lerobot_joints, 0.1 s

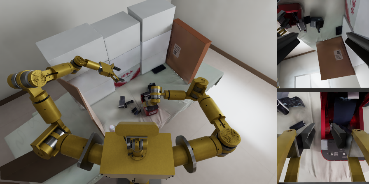R joints -9 87 8 -82 54 89 71, 446 -47 121, 43 16 -89, 35 -94 0, 35. L joints -69 74 94 -100 -32 -37 93, 562 139 382, 35 -56 -75, 92 35 17, 90. Camera -193 -15 1255, 56 2 -83, 2 -100 -1
{"right_j1.pos": -9.2, "right_j2.pos": 86.7, "right_j3.pos": 8.0, "right_j4.pos": -82.1, "right_j5.pos": 54.0, "right_j6.pos": 88.6, "right_j7.pos": 71.0, "right_grip.pos": 38, "left_j1.pos": -69.0, "left_j2.pos": 73.7, "left_j3.pos": 94.1, "left_j4.pos": -99.9, "left_j5.pos": -32.0, "left_j6.pos": -36.8, "left_j7.pos": 92.9, "left_grip.pos": 99}

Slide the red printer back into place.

{"right_j1.pos": -11.9, "right_j2.pos": 87.2, "right_j3.pos": 6.6, "right_j4.pos": -78.2, "right_j5.pos": 51.3, "right_j6.pos": 84.5, "right_j7.pos": 69.1, "right_grip.pos": 40, "left_j1.pos": -69.0, "left_j2.pos": 73.7, "left_j3.pos": 94.1, "left_j4.pos": -99.9, "left_j5.pos": -32.0, "left_j6.pos": -36.8, "left_j7.pos": 92.9, "left_grip.pos": 100}
